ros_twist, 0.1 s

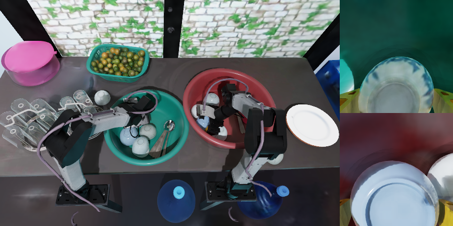R 305 -231 47, 3 49 -87, 100 -7 -1, 82. L 336 109 36, 48 13 -87, 27 -96 1, 67. Camera -130 -28 891, 50 -3 -86, -3 -100 2

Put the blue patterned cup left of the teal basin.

right_twist: {linear: {x: -0.005, y: 0.000, z: 0.188}, angular: {x: 0.00, y: -0.04, z: 0.00}}
right_gripper: {position: 0.055}
left_twist: {linear: {x: -0.021, y: 0.017, z: 0.166}, angular: {x: 0.05, y: 0.11, z: 0.00}}
left_gripper: {position: 0.041}
